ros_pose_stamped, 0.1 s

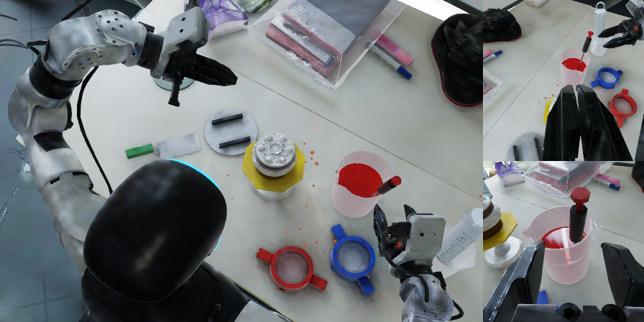R 303 -220 156, 80 53 -28, 52 -84 -12, 44. L 291 81 330, 38 -82 -43, -90 -43 0, 0. Camera -79 -151 927, 39 22 -89, 50 -87 0
right_pose: {position: {x: 0.3032, y: -0.2199, z: 0.1559}, orientation: {x: -0.778, y: -0.185, z: -0.562, w: 0.210}}
right_gripper: {position: 0.0435}
left_pose: {position: {x: 0.2915, y: 0.0815, z: 0.3301}, orientation: {x: 0.714, y: -0.454, z: 0.450, w: 0.285}}
left_gripper: {position: 0.0000}

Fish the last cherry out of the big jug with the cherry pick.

right_pose: {position: {x: 0.3050, y: -0.2216, z: 0.1587}, orientation: {x: -0.776, y: -0.184, z: -0.567, w: 0.206}}
right_gripper: {position: 0.0443}
